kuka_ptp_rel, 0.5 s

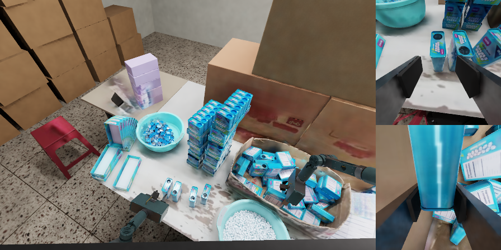R joints -48 49 7 -50 86 59 -53, 413 -485 133, -20 12 -97, 83 -50 -23, 34. L joints -76 -85 139 -68 77 25 -87, 448 138 124, 71 -30 -64, -39 -92 0, 47. Torso joints 305. Base. Camera 106 -1 1044, 67 -1 -75, -2 -100 0

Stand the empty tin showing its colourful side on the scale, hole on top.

R: PTP_REL {A1 0.76, A2 -3.07, A3 -3.47, A4 -2.49, A5 2.51, A6 -3.33, A7 -0.30}
R: GRIP(29.9)
L: GRIP(45.8)
SET_base({forward 0.0, left 0.0, turn_left 0.13})
